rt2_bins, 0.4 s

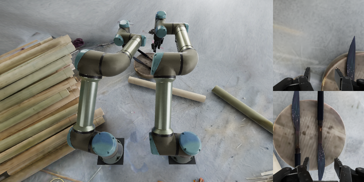R 828 -129 235, 0 0 -100, 72 -69 0, 53. L 793 134 197, 0 0 -100, 73 -69 0, 52. Camera -162 35 1107, 54 2 -84, 0 -100 -2

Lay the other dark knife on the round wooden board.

1 128 128 128 128 128 128 101 128 128 128 128 128 128 103
